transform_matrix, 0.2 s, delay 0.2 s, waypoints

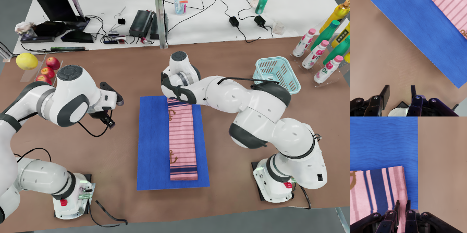R 460 -70 108, 3 0 -100, 100 -2 3, 12. L 205 261 331, 0 0 -100, -72 -69 0, 40. Camera -193 -24 1134, 45 -1 -89, -7 -100 -2
right matrix: 0.015 1.000 0.027 0.460 1.000 -0.015 0.000 -0.070 0.001 0.027 -1.000 0.108; gripper: 0.012
left matrix: 0.692 -0.722 -0.004 0.205 -0.722 -0.692 0.003 0.261 -0.005 0.001 -1.000 0.331; gripper: 0.040

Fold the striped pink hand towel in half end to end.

right matrix: 0.016 1.000 0.023 0.456 1.000 -0.016 0.001 -0.069 0.002 0.023 -1.000 0.114; gripper: 0.000
left matrix: 0.692 -0.722 -0.005 0.205 -0.722 -0.692 0.002 0.261 -0.005 0.002 -1.000 0.332; gripper: 0.039
